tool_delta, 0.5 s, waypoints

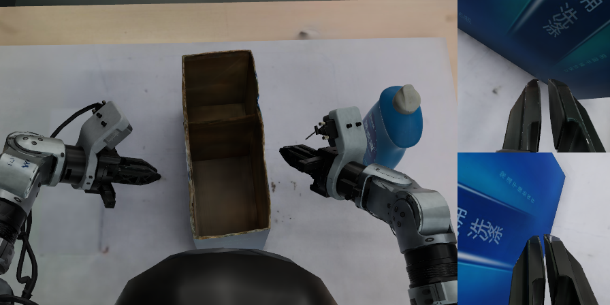R 85 701 255, -66 52 54, 74 59 34, 3. L -108 693 219, 80 60 8, 43 -47 -77, 8. Camera 784, 0 94 34, 100 0 0

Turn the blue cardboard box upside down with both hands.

R486503509507493501497 L492487508501500494492
